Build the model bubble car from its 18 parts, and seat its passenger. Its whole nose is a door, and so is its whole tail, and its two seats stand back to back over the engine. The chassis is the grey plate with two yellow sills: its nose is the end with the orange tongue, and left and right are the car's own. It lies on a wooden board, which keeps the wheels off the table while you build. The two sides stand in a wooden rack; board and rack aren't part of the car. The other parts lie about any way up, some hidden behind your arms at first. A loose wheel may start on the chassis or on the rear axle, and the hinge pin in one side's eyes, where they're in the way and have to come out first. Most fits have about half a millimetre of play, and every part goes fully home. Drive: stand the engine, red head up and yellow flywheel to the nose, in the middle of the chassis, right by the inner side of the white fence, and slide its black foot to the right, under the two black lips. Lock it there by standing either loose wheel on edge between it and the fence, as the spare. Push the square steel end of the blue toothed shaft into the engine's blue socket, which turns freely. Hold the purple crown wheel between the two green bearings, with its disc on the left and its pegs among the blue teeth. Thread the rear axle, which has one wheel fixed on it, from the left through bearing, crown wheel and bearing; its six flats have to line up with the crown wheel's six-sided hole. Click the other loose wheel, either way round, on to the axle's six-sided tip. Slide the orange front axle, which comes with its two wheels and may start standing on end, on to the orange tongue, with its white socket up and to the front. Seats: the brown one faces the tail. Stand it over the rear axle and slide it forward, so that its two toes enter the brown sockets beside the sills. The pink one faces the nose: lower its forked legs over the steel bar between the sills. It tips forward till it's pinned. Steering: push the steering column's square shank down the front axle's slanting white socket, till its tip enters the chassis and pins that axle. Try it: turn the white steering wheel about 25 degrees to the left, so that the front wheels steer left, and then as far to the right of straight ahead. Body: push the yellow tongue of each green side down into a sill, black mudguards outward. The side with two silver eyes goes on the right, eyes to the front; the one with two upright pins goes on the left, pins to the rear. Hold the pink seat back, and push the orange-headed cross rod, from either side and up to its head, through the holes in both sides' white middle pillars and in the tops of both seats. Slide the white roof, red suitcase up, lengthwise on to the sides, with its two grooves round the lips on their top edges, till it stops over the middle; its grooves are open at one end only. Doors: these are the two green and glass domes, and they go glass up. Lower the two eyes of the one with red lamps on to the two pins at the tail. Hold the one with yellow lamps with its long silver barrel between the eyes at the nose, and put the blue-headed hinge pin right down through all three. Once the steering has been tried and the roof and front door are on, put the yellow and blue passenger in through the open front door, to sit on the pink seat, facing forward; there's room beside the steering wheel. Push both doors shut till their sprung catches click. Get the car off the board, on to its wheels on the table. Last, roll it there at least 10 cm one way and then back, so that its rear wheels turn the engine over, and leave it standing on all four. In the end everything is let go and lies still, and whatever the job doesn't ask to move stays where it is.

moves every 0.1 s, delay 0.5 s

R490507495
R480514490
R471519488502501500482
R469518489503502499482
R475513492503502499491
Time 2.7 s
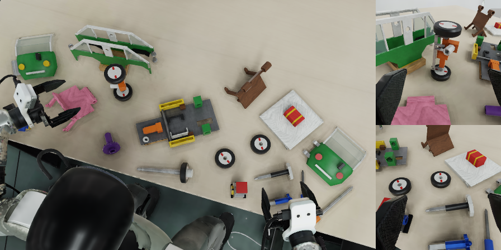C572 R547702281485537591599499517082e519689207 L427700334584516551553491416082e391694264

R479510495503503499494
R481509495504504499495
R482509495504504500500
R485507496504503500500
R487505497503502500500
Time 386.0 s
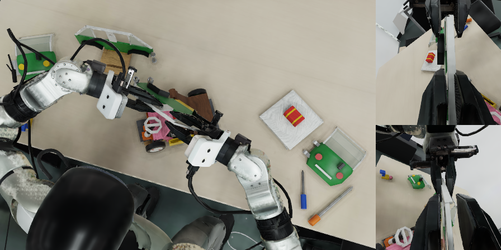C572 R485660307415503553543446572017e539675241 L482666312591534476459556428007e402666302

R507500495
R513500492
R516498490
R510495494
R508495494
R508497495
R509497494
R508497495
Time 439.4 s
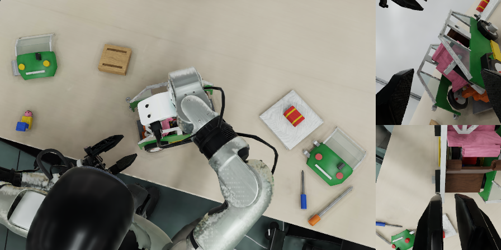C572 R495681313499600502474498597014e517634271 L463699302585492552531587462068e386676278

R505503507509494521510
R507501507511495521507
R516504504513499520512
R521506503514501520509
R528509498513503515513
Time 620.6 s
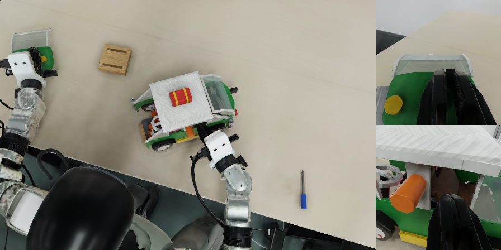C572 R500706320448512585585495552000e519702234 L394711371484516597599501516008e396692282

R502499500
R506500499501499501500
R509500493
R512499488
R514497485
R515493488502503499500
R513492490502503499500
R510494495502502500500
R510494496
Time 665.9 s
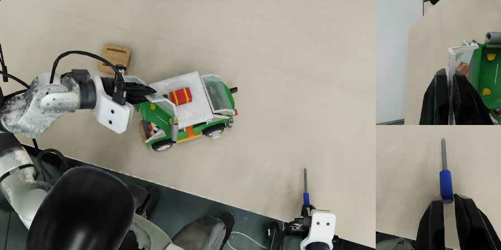C572 R567722272507556583600497494012e530673210 L480654315586548520475572436005e405655303

L485494505516503496496
L486493505515503496496
L485496504514503496496
L484496505514502496496
L479503508515502496496
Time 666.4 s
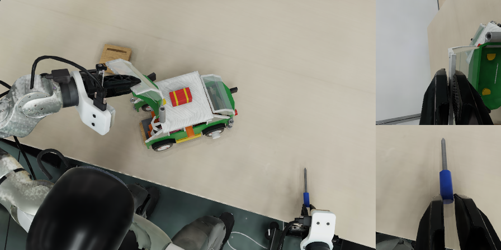C572 R567722272507556583600497494012e531673210 L473651319587539530476587457005e396658297

L474509511517502497496
L472518512515501499496
L473522511514500500496
L482517507509500501496
L484520506505501501496
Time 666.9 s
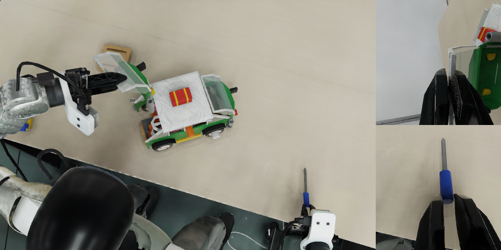C572 R566722272507556583600497494012e531673210 L466654322590530532479594473005e390665289

L484526505
L483531506
L485532505
L487534504
L488533503
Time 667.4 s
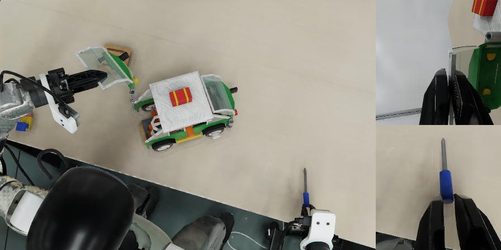C572 R566722272507556583600497494012e531673210 L455662328591520537482598489005e390682284

L492532501
L494528499
L496525498
L498517498
L500513497
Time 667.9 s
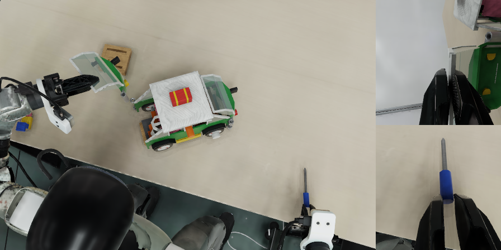C572 R566722272507556583600497494012e531673210 L448676332590520537482598490005e392689280

L500511497
L501509497
L501508497
L501506497
L501506497
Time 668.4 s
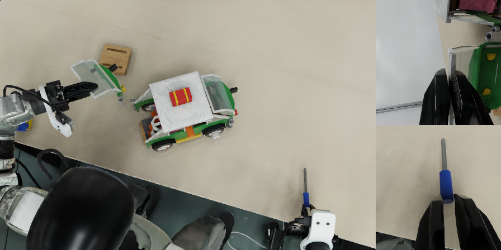C572 R566722272507556583600497494012e531673210 L445687333590521537481598490005e395694278

L501505498
L501503498
L501500498
L501498497
L501496497
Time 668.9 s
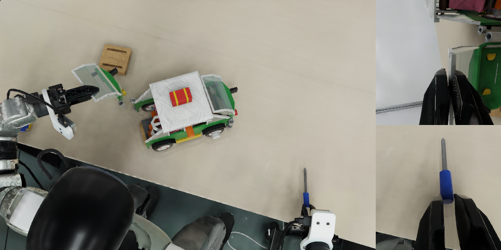C572 R566722272507556583600497494012e531673210 L444692333590522537481598489005e396695278

L502496497
L502496497
L502496497
L502496497
L501497498
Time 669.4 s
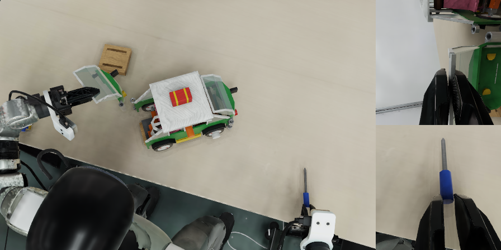C572 R566722272507556583600497494012e531673210 L444695333590522537481598489005e397696278

hold
hold
hold
hold
L503502507498498501496
L506503513497497501496
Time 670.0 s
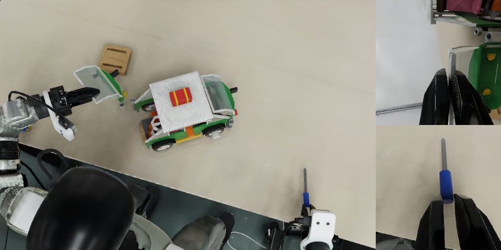C572 R566722272507556583600497494012e531673210 L444694333591521536482598490005e397696278

L507505516496496502496
L504507513496496502496
L504507509496497502496
L505505508498498501496
L506504507
L506504507499499501496
L506504507
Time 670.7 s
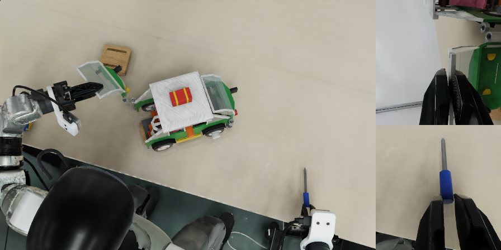C572 R566722272507556583600497494012e531673210 L446693336590522538482598488005e398696280

L506503506499499501496
L504503504
L502502502
L501501501
hold
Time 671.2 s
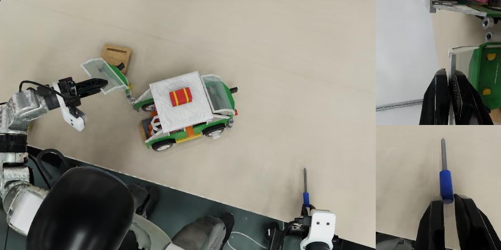C572 R566722272507556583600497494012e531673210 L449695339589524539481597485005e400696282

hold
hold
hold
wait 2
R493485504503493499490
R487469509506486499490
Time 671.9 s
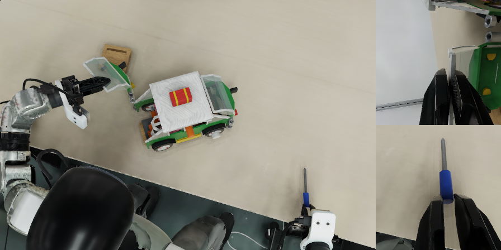C572 R566722272507556583600497494012e531673210 L450695340589524540480597484005e400697283

R481458515510481498490
R478455520512480498490
R475459519512479498490
R474462519512479498490
R474466518512480498490
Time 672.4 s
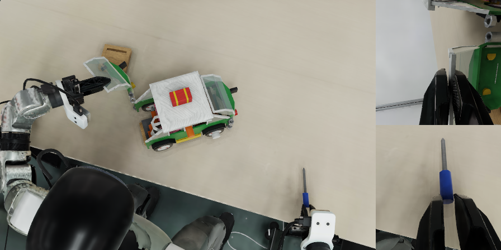C572 R565720272503555583600496498012e531672210 L450695340588525540480597484005e401697283

R474468517511480498490
R473471515511480497490
R473474515511480497490
R472478514512480497490
R471482512511480497490
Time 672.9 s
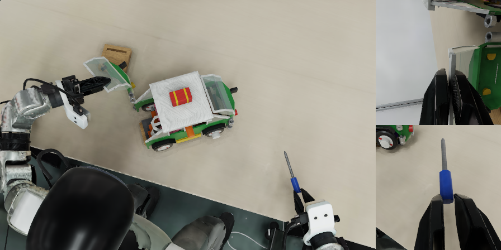C572 R555703279478542588596492528012e532668211 L450695340588525540480597484005e401697283

R472486511510481496490
R472488510510481496490
R471489511510480495490
R470491510510481495490
R471493510510481494490
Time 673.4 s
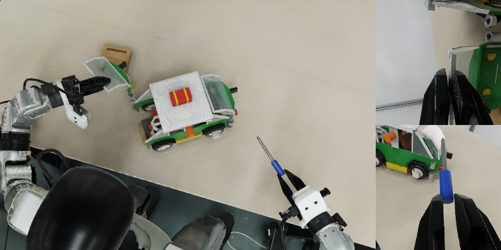C572 R543691287452528583582480554012e534670215 L450695340588525540480597484005e401697283

R470494510510481494490
R469494511511481493490
R469497511510482492490
R467498511511483491490
R467498511511483491490
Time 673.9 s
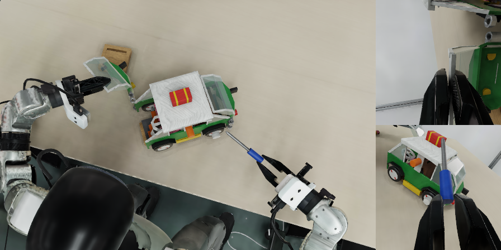C572 R530684293429519568559461571012e536675224 L450695340588525540480597484005e401697283

R465499511512483490490e501502524
R464500511512484489490e501500525
R463503512512485488490
R462502512512485488490
R461503513513486486490
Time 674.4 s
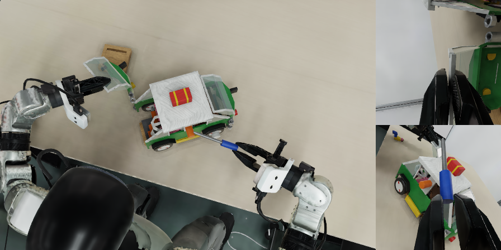C572 R517681298416517552535444575012e537679233 L450695340588525540480597484005e401697283

R461505513513487484490
R461506513512489483490
R461506513512490482490e495493526
R462507514511491481490e494492526
R463508514511491481490
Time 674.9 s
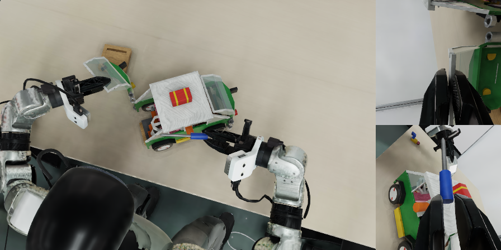C572 R502680304409524535507427568012e537681245 L450695340588525540480597484005e401697283

R465509513510493481490
R468508513511494480490
R470507513511494480490
R472507513511494480490
R475506512510494479490
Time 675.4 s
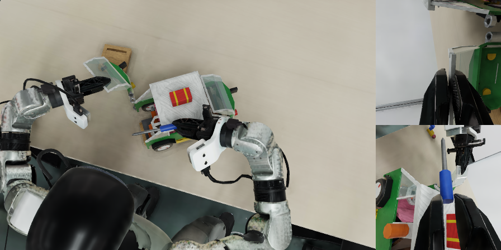C572 R486683310413542527476418552012e534679256 L450695340588525540480597484005e401697283

R478506511510494480490
R486503507507496487490
R488503507507496487490
R488501508508496486490
R488499507508495488490
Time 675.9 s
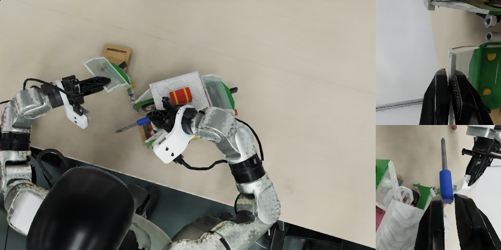C572 R473687316426562527448422535012e529677267 L450695340588525540480597484005e401697283

R491501506508496489490
R491500506509495489490
R490499506509494488490
R492498504507495491490
R493500503508495490490
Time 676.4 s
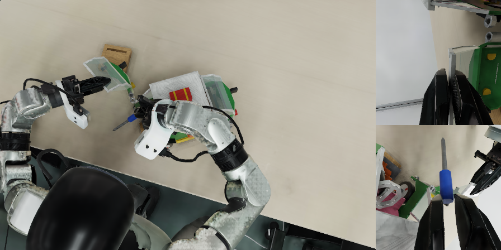C572 R467689319440574530429433523012e524673274 L450695340588525540480597484005e401697283

R493501503510493488490
R492500503510493489490
R494498502506495493490
R495497501504497497490e498492502
R495495501503498499490
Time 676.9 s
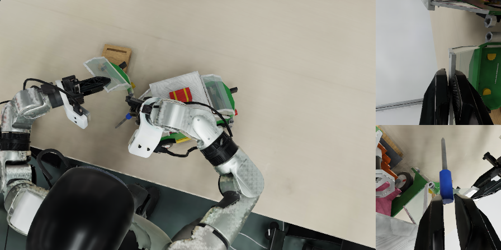C572 R465691321450579534419443513012e520670278 L450695340588525540480597484005e401697283

R495495501
R494495500
R495494500
R496495500
R497497500
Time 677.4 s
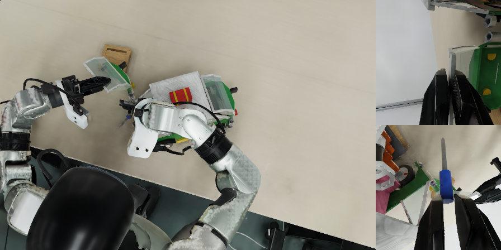C572 R464692322457582538412452504012e519669279 L450695340588525540480597484005e401697283

R499499500
R499499500
hold
hold
hold
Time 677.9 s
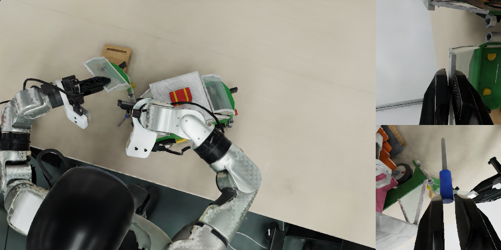C572 R463691322456581539412452503013e519668279 L450695340588525540480597484005e401697283

hold
L501500498
L501500496
L501499495
L501497495
L501497497
L501497498
L500498499
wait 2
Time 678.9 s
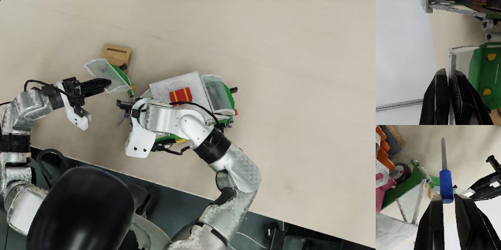C572 R463691322456581539412452502013e519667279 L450696339588525539479597484005e401697282

hold
hold
hold
hold
hold
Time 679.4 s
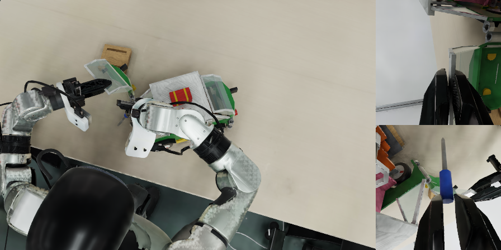C572 R463691322456581539412452502013e519667279 L450695339588525539480597484005e400697282

L500500498
L501500496
L502500496
L502500496
L502500496
L502500496
L502499496
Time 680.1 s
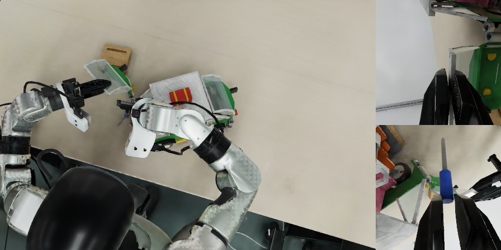C572 R463691322456581539412452502013e519667279 L450695338588525540480597484005e400697281

L502500496
L501500498
hold
hold
hold
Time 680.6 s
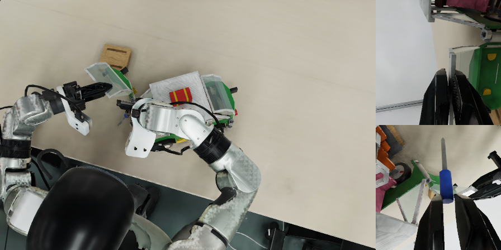C572 R463691322456581539412452502013e519667279 L451695336588525540480597484005e400698280

R499485503500499499490
R499470507501498498490
R497468509503494494490
R498474511505491490490
R498484511506490486490
R500491512506490483490
